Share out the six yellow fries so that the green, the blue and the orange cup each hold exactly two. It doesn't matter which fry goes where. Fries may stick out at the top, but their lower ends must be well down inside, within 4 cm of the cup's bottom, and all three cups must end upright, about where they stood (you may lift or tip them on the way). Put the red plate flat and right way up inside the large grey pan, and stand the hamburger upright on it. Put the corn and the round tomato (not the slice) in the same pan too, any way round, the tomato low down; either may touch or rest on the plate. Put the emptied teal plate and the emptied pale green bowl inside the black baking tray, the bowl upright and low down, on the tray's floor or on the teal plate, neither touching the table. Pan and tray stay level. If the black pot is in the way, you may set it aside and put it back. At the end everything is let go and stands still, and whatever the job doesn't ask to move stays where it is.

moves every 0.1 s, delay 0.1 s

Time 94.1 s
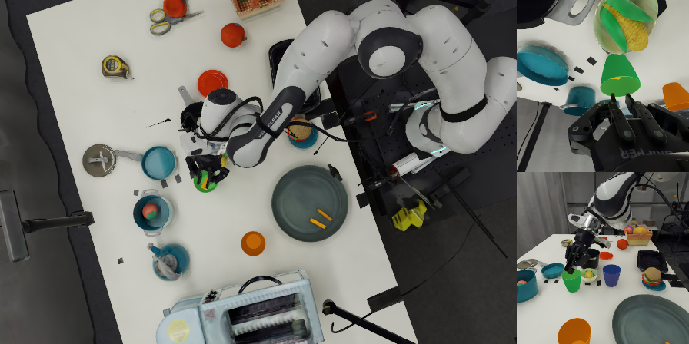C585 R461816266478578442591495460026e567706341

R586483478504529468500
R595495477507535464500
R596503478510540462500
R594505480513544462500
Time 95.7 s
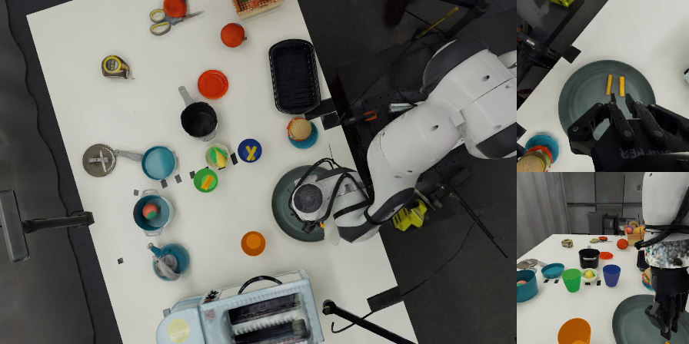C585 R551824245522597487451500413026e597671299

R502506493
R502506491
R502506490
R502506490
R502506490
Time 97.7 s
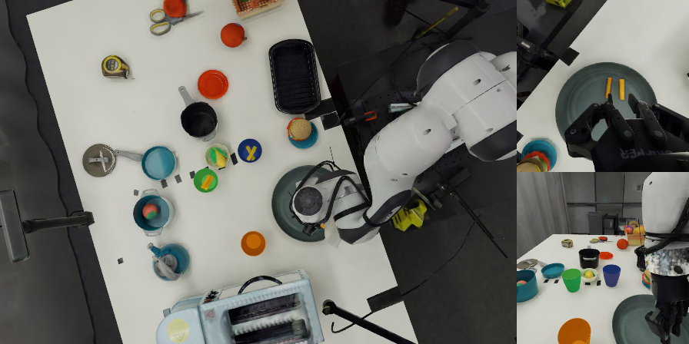C585 R552827243522597487451500413046e593673298

R502522500501503500515
R501522501501502500506
R499520501
R498518501
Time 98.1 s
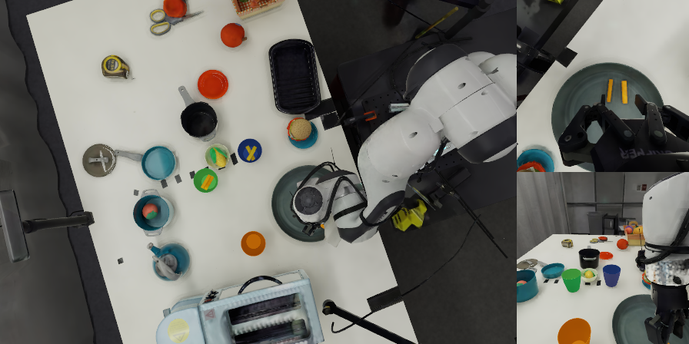C585 R553832243523596486450500414062e590676298

R497515500
R497513500
R496510500
R496509500
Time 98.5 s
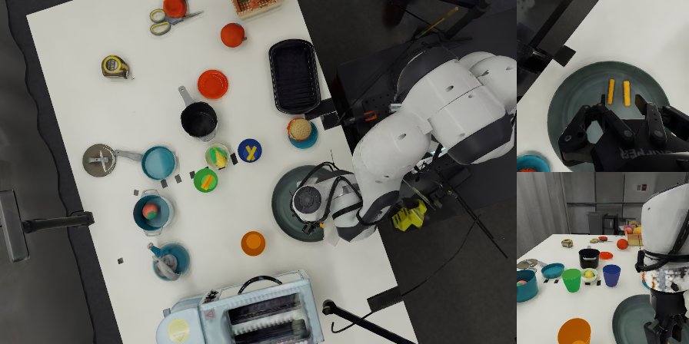C585 R553836243523596486450500414062e587678297

R497510500
R497512500
R498513500
R498513500
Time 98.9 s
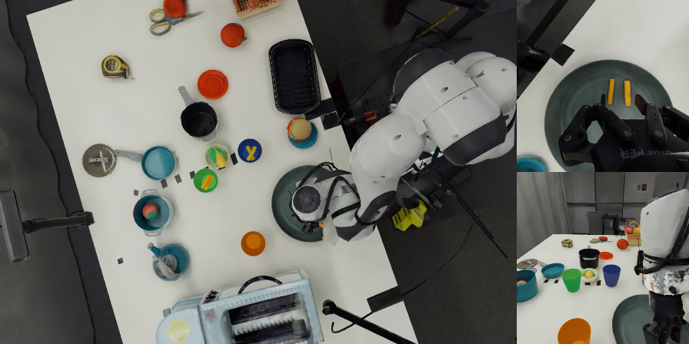C585 R553837243523596486450500414062e585679297

R497510500
R497507500
R497505500
R497503501
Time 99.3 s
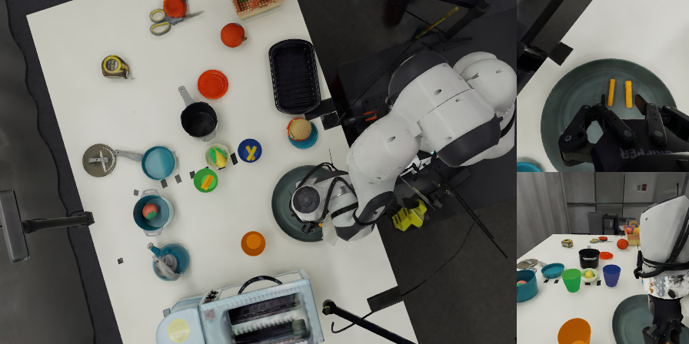C585 R553839243524596486450500414062e584681296

R497503501
R498503500
R499502500
hold
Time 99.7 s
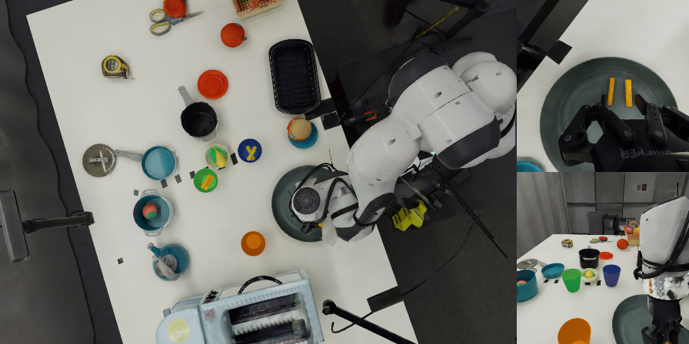C585 R552840243522597487449500414062e584681295

hold
hold
hold
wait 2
R500500500500500500460
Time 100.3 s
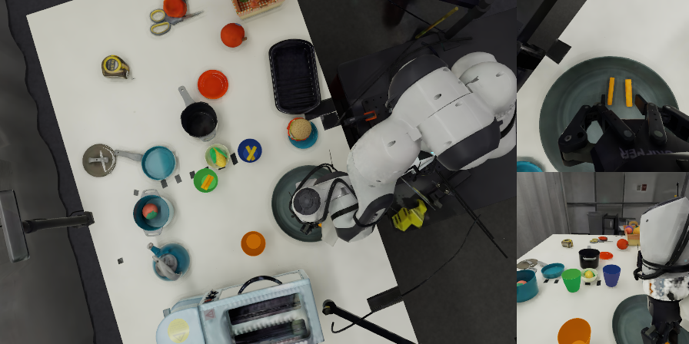C585 R552840243522597487449500414062e584681295

R500499500500500500460
R500499500500500500460
R500499500500500500460
R500489500500500500460
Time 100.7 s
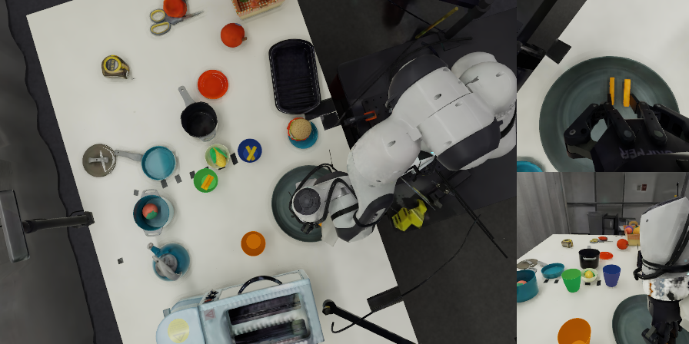C585 R552840243522597487449500414031e584681295

R499480499500500500469
R487463494495489503478
R477448489491477506482
R466443485486463510482
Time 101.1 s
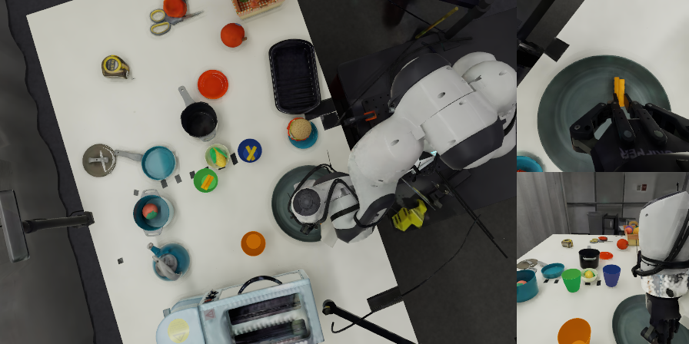C585 R548835240520597485455495411018e586679297

R458445485484453513482
R456453485483447515490
R457461484483444516490
R458467483484443518490
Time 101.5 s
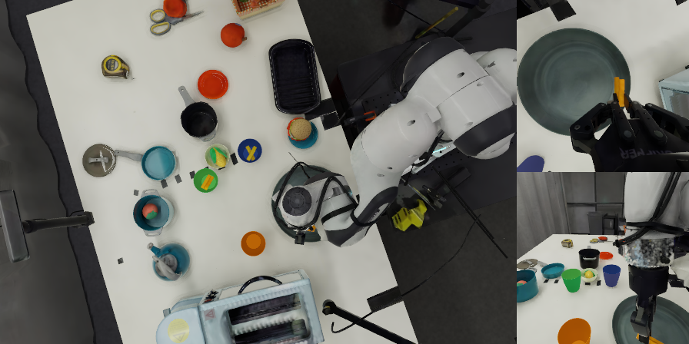C585 R534820234513596477504476403018e589676302

R458471481484443520490
R458474478484443521490
R457476477485444522490
R453478475485444524490
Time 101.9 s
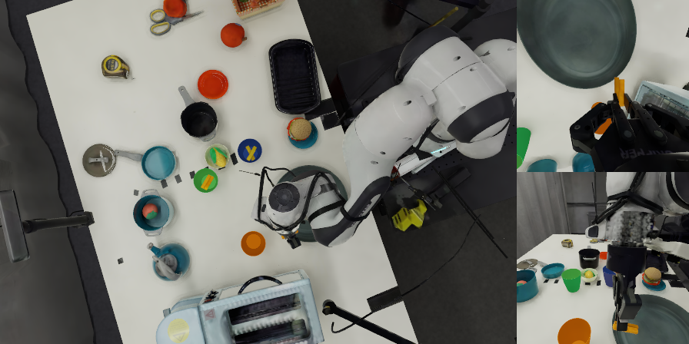C585 R521812229507595468560471425018e585677308

R450478474486444525490
R447483472487448525490
R445487471488451525490
R454504475489459521490
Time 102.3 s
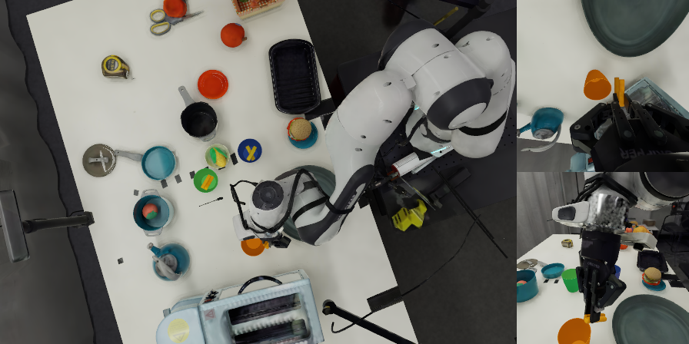C585 R508806223501592462592483464018e579683313

R463518479491465518490
R479534486493477511490
R490543491494486507490
R497544495496493504490
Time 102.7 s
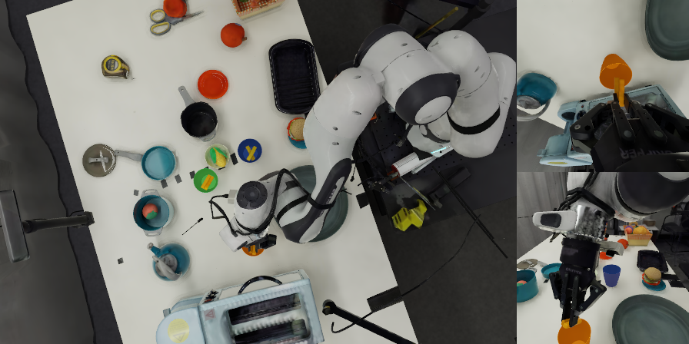C585 R499812219500590456600497495018e570693316

R499542497497495503490
R499533497498496503490
R498525497499497503490
R496513497499498503490
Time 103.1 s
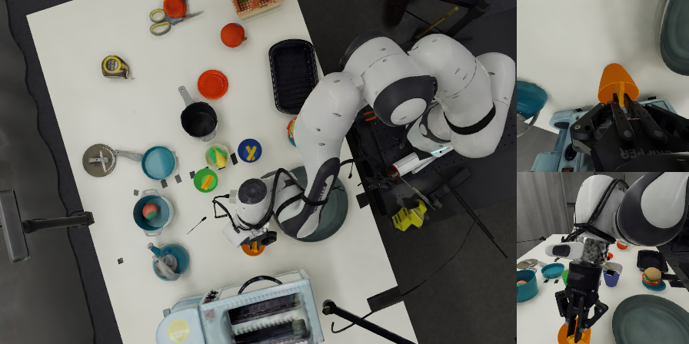C585 R500825219501589453600498498018e565701317

R495505497500498503490
R494500497500498503490
R494498498500498503490
R495498499500498502490
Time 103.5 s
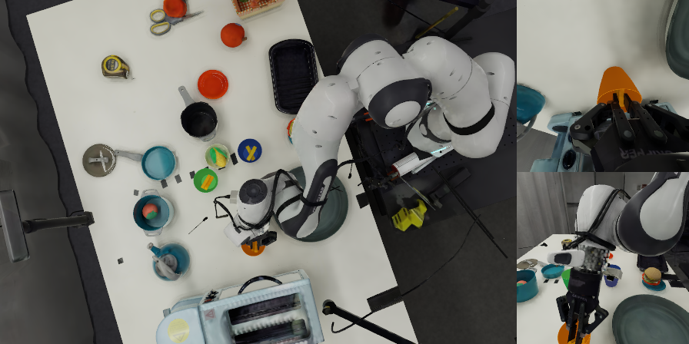C585 R500828218501588453600498498018e563703316

R496498499500498502490
R497498499
R498499499
hold
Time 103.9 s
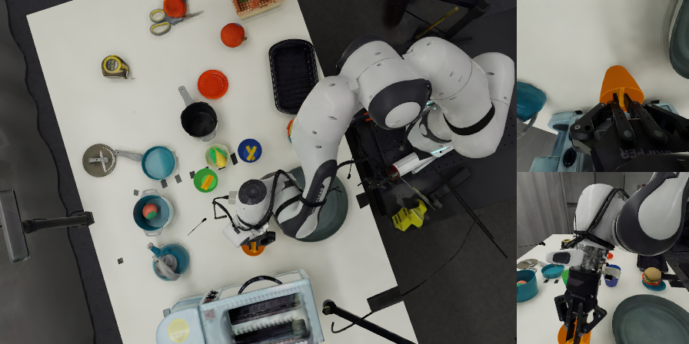C585 R499827218500588453600500499018e563703316

hold
hold
hold
hold
R501499500500500500514
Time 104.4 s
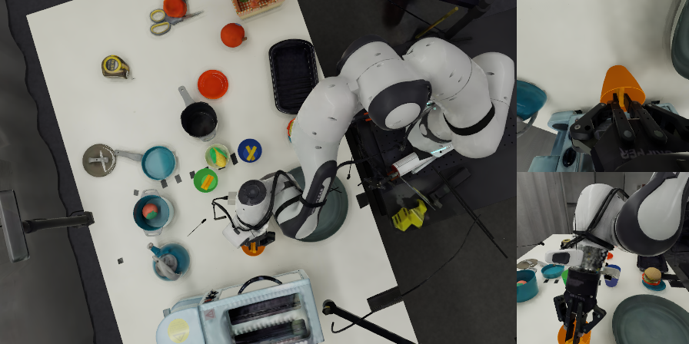C585 R499828218500588453600500500018e563703316

R501499500500500500509
R501499500500500500509
R501498501
R501485501
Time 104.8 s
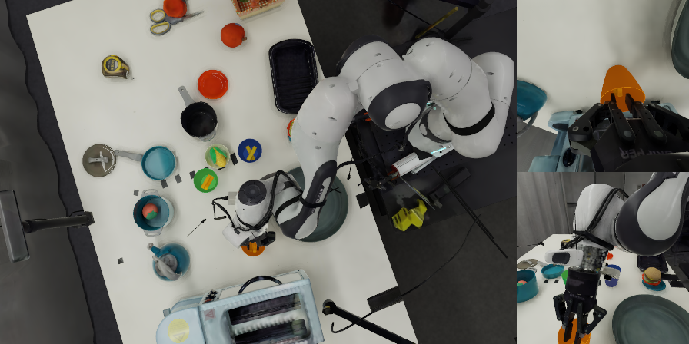C585 R499827218500588453600500500026e564703316

R502472501
R501457515502502499500
R501447529505505498500
R500453558511510496500
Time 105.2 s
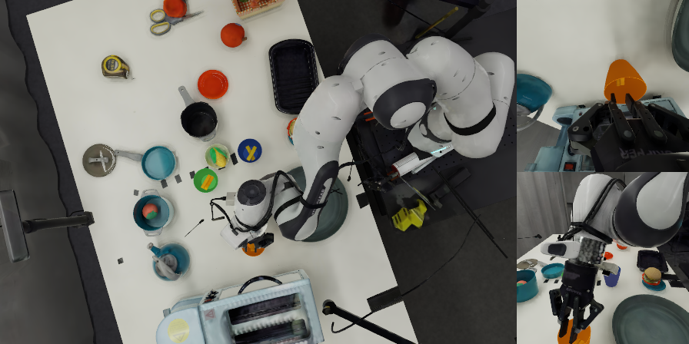C585 R497821218498588452600502498026e566699316

R500462581516515495500
R500477596520519495500
R500488603522523495500
R499495604523526497500
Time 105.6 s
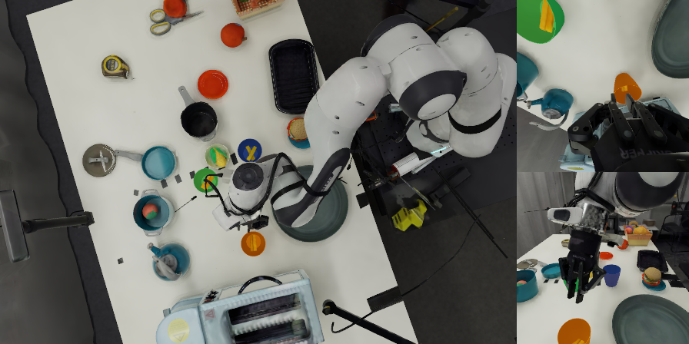C585 R491810241493594467598501482026e575687318

R498498602524528498500
R497500600525529500500
R497500598526530502500
R497500597525530504500
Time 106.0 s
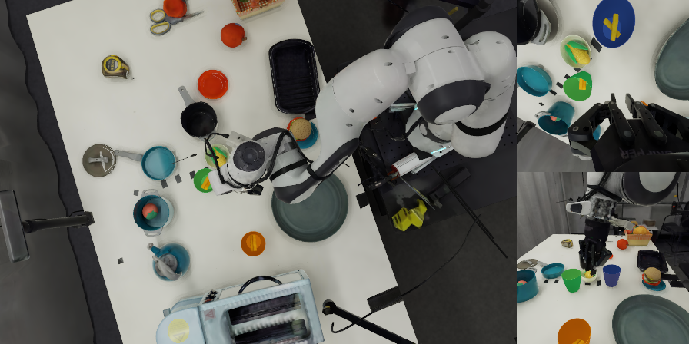C585 R485810271485598491590509456026e582680315

R497501597524530506500
R496502597523530507500
R496503597522529508500
R495506596520527510500
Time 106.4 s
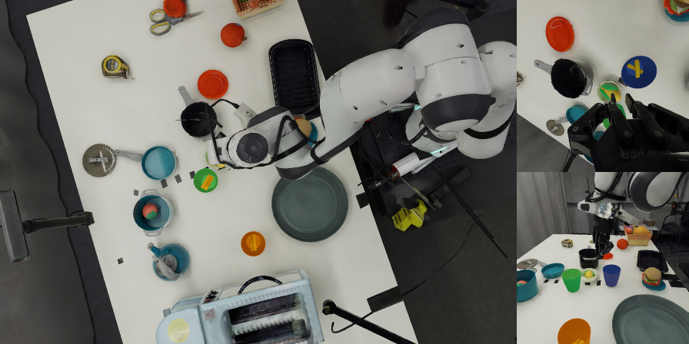C585 R480810300478596517572528436026e584678313

R493507595519526511500
R488514591517523511500
R483523587516520511500
R479538566512514508500
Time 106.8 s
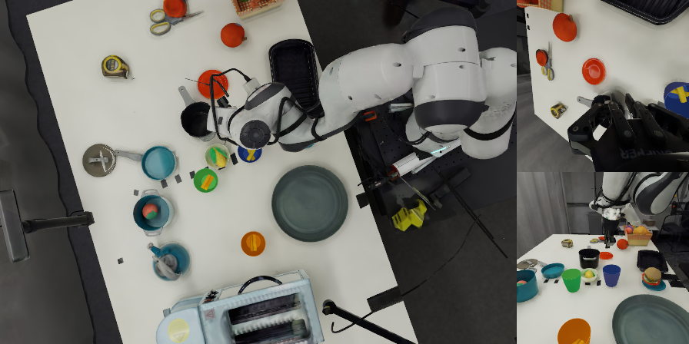C585 R477809328474588539551547428026e582680313

R477552546508509506500
R479553523505505503500
R483549510503503502500
R488535504
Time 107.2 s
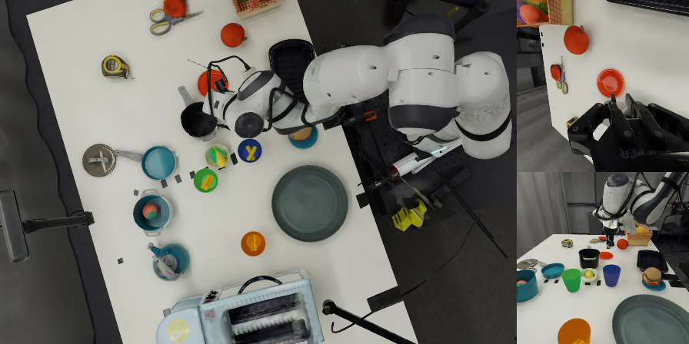C585 R472818339473585545543553426026e576686313

R492523502
R496514504
R498511504
R500510504
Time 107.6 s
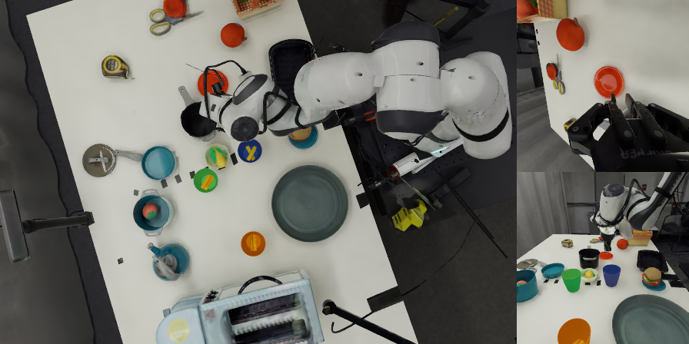C585 R469823338473584546542554427026e572691312

R501508503
R501505502
R501502501
hold
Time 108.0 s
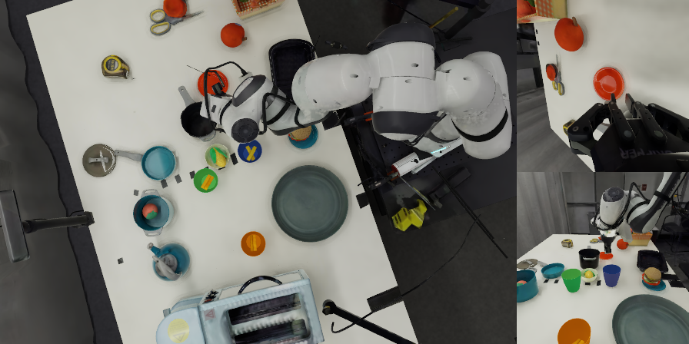C585 R469826339473584547541555427026e570692312

hold
hold
hold
hold
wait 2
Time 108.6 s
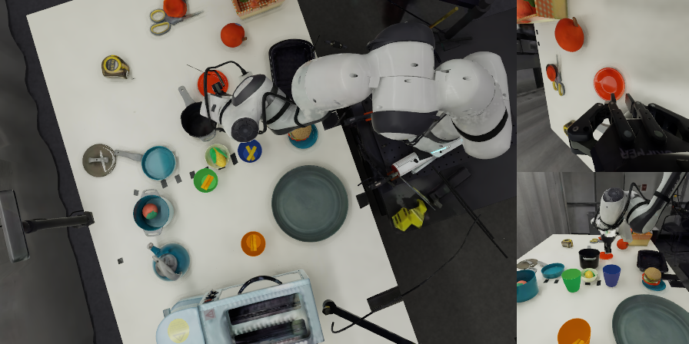C585 R469826339473584547541555427026e570692312

hold
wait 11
R502500501
R501513503500499499491
R501525505500499499491
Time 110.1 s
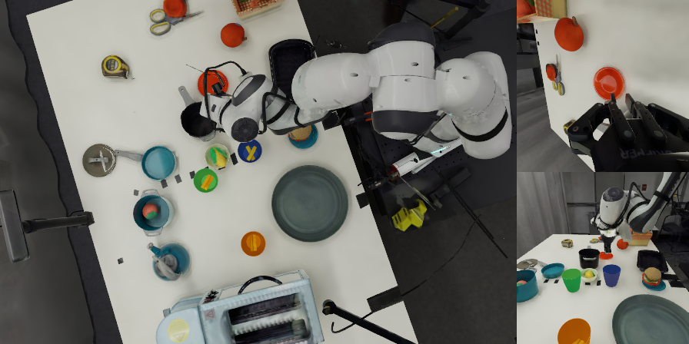C585 R469826339473584547541554427025e570693312

R500533505500500499493
R498539504
R494537502
R489532502
